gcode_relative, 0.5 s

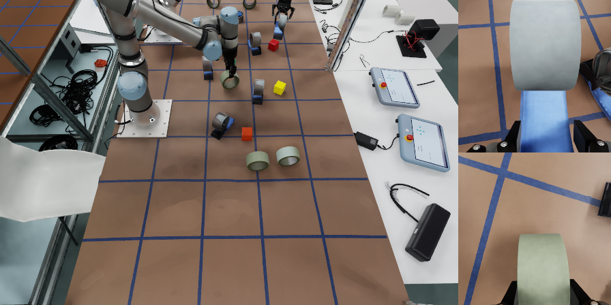R 430 -155 108, 0 0 -100, -31 95 0, 49. L 738 258 122, -17 -52 -84, -98 18 8, 54. Camera 430 -1154 989, -1 50 -86, 100 0 -1

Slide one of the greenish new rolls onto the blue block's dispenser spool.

T1 G91 G1 X0.5 Y0.0 Z1.0 A0.0 B0.0 C0.0 S8.8
T2 G91 G1 X0.0 Y0.0 Z0.0 A0.0 B0.0 C0.0 S13.6
